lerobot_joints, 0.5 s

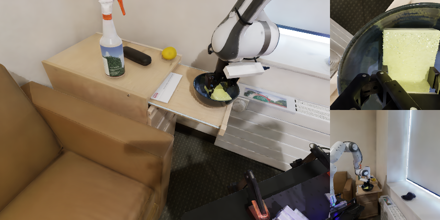R joints -2 39 -1 -122 3 162 -2, 555 -24 -4, 1 1 -100, 10 99 1, 58. Camera 72 415 476, 66 -29 -70, -34 -94 6
{"j1.pos": -1.7, "j2.pos": 39.1, "j3.pos": -0.6, "j4.pos": -122.2, "j5.pos": 3.4, "j6.pos": 161.5, "j7.pos": -2.0, "grip.pos": 65}

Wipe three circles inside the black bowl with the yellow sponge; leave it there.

{"j1.pos": -1.8, "j2.pos": 41.1, "j3.pos": -0.9, "j4.pos": -119.4, "j5.pos": 3.1, "j6.pos": 160.4, "j7.pos": -2.2, "grip.pos": 20}
